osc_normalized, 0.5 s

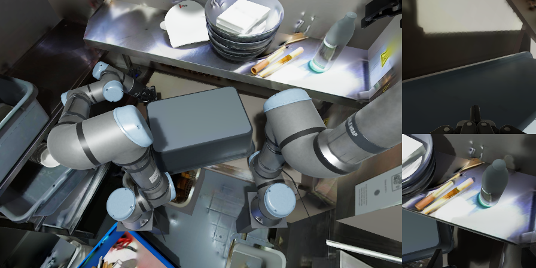R 282 -431 739, 46 1 -89, -2 -100 -2, 88. L 520 211 167, 7 -63 -77, 9 -77 63, 0. Camera -172 -11 1067, 48 0 -88, -2 -100 -1

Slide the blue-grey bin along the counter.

[0.000, 0.000, 0.000, 0.000, 0.000, 0.000, -1.00, -0.332, -0.068, 0.032, 0.537, 0.102, 0.114, 0.99]
